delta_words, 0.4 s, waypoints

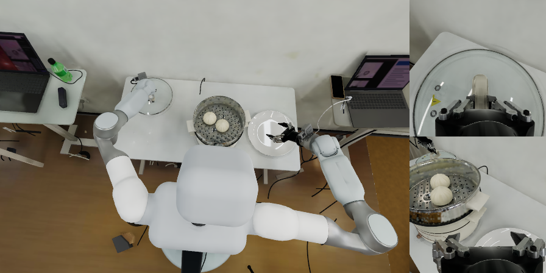R 373 1087 445, -49 68 55, 75 0 66, 90. L -343 1269 779, -18 87 46, 93 0 36, 22. Camera 1359, 1 94 35, 100 -1 0

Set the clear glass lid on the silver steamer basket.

R right 8 up 1 near 2 cw 1 tipleft 1 open 1 L tipaway 0 close 22
